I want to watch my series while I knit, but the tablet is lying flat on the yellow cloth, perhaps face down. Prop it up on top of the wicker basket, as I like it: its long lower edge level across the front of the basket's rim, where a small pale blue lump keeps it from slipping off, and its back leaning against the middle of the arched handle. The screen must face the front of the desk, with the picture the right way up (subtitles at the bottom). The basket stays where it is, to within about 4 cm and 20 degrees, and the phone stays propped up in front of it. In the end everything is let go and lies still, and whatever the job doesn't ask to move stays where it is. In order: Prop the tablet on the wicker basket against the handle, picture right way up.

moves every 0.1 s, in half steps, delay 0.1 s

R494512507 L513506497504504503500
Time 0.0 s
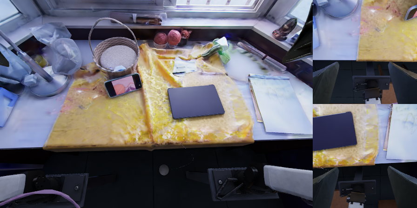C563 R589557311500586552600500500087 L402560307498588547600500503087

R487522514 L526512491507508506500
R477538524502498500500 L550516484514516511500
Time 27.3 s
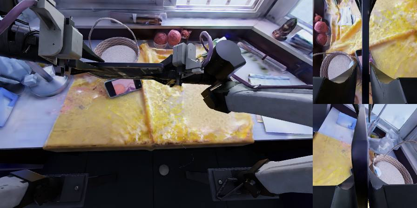C563 R491578313400492499503456590010 L468565312584551521495545411034

R504482501 L492524498495496505511
R504478503505504503491 L490526500494496507506
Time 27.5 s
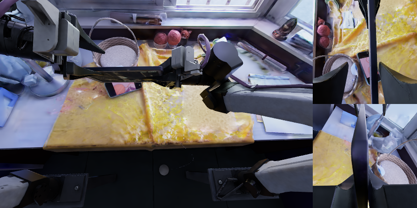C563 R491579312400493498501457590010 L468564311584549521496546411056

R504478503505504503491 L490526498494496507500
R504478503505504503491 L490524498494496507500
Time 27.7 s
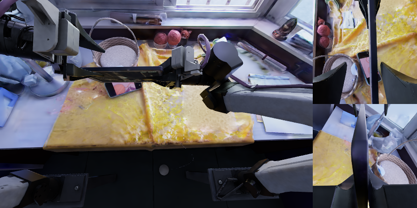C563 R491579312400493498501457590010 L468564312584549521496546411059

R504478503504504503491 L492524498494496507500
R504480503 L482508496
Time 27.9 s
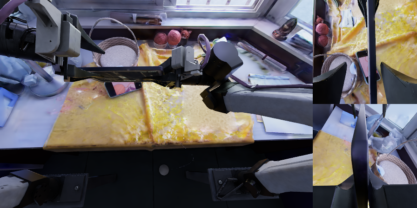C563 R491579312400493498501457590010 L468566311584551521496545411059

R502484500 L473494492
R500490500 L453472490
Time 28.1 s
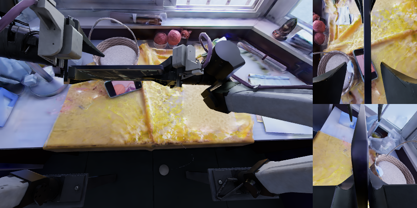C563 R491577312400492499502456590010 L466568310582553520496541409059

R500496502 L439446491509502498500
L450428496518506494500
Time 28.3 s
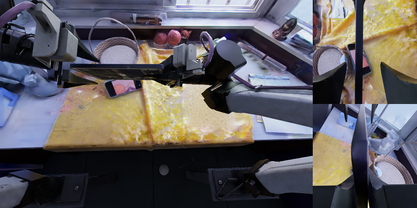C563 R491577312400492499503455589010 L461569308580557519497535407059

R496500511496498501491 L458414497522508490500
R490500520491496502491 L458412493518510492500
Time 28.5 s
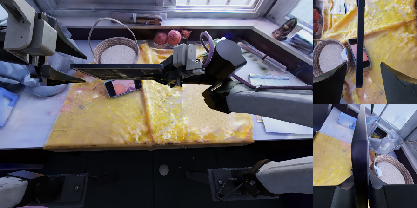C563 R491577313400492499503456590010 L456565307580556520498536407059

R488500520489496502491 L467420501518510492500
R476506546477492501491 L483436513520510492500
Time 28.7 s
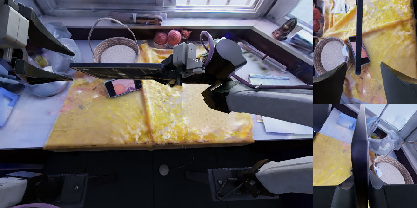C563 R491576313400491499503456590010 L451559305580556521498537407059

R467514569463488500491 L491450512515508495500
R475518562467490501491 L496460509511506494500
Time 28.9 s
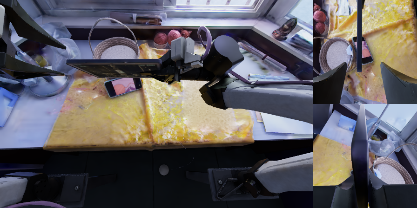C563 R489575316401490497502459591010 L450555305581555521497539408059

R479520563461490500491 L500470510511506494500
R472520566455484501491 L502480511508504493500
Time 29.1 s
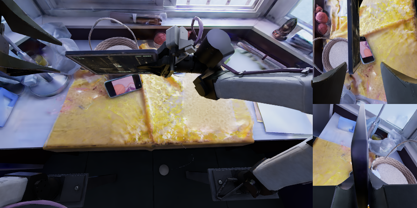C563 R487576322401489497501466594010 L449553305581554521496541409059

R475516552463486500491 L504484511505504495500
R477522559457488499491 L504484509505502495500
